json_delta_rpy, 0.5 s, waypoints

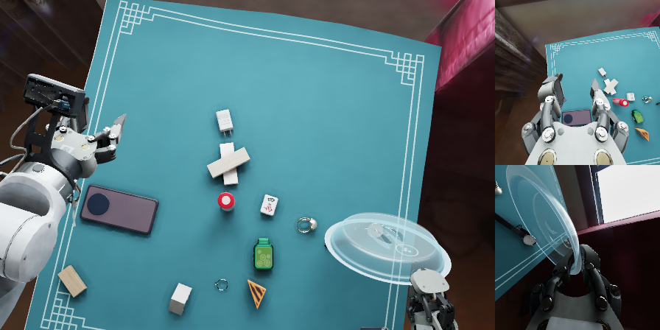R 294 -310 189, 94 30 -14, 22 -26 94, 9. L 452 244 291, 80 -12 -58, -14 -99 0, 48. Camera 305 -8 948, 16 3 -99, 17 -99 0

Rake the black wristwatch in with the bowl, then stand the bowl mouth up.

{"right": {"position": {"x": -18.9, "y": -4.8, "z": -4.3}, "rotation": {"roll": 0.4, "pitch": 0.5, "yaw": 0.3}, "grip": 0.00}, "left": {"position": {"x": 0.0, "y": 0.0, "z": -0.1}}}
